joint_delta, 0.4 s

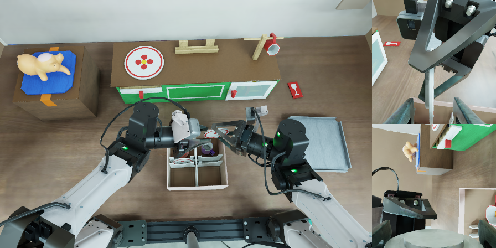R joints 9 62 21 20 -52 66, 264 -72 199, 44 87 -22, 0 -25 -97, 71. L joints -28 81 38 16 54 21, 256 -31 201, 11 -96 -27, -99 -12 3, 33. Camera 68 28 791, 35 -1 -94, -3 -100 0

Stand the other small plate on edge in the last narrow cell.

R500500500500500500495 L485513511523483482499
